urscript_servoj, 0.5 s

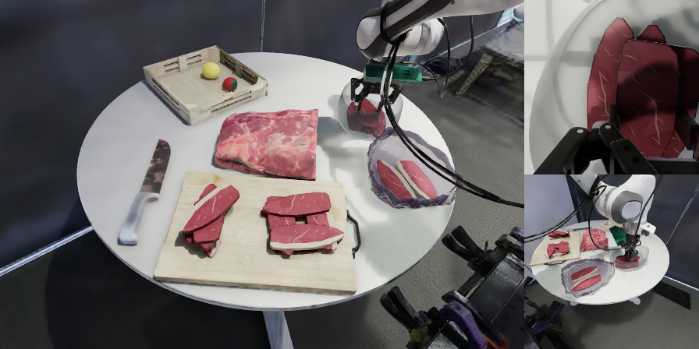R joints -16 57 -8 -77 10 134 19, 676 -278 36, 0 0 -100, 71 71 0, 56. Camera 227 501 606, 54 -46 -71, -62 -78 3
servoj([-0.2776, 0.9905, -0.1442, -1.3518, 0.1719, 2.3362, 0.3330])
rq_move(93)

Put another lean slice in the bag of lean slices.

rq_move(25)
